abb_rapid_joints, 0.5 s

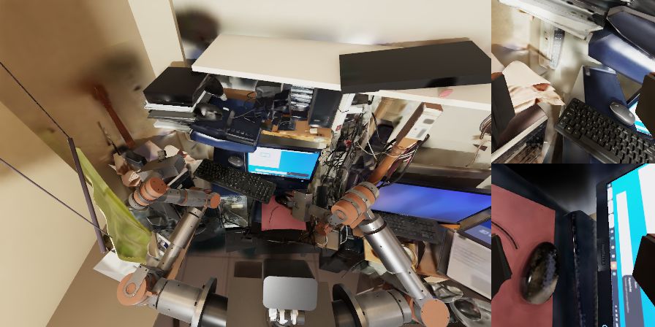R joints 32 113 -74 -111 -3 50 119, 500 -110 165, 61 58 -54, 68 -4 73, 72. L joints -10 100 68 114 -140 130 22, 473 419 544, 94 1 -35, 11 -96 25, 72. Camera -86 77 1183, 63 4 -77, 5 -100 -2
T_ROB_R: MoveAbsJ [31.5,112.7,-74.1,-110.5,-3.3,49.9,119.0], vmax, fine, tool0;
T_ROB_R: g_MoveTo 71.8;
T_ROB_L: MoveAbsJ [-10.1,99.6,68.2,113.9,-139.6,129.6,22.5], vmax, fine, tool0;
T_ROB_L: g_MoveTo 71.9;

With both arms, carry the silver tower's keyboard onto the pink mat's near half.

T_ROB_R: MoveAbsJ [28.2,113.9,-69.9,-118.2,-2.1,75.0,100.9], vmax, fine, tool0;
T_ROB_R: g_MoveTo 72.0;
T_ROB_L: g_MoveTo 71.2;
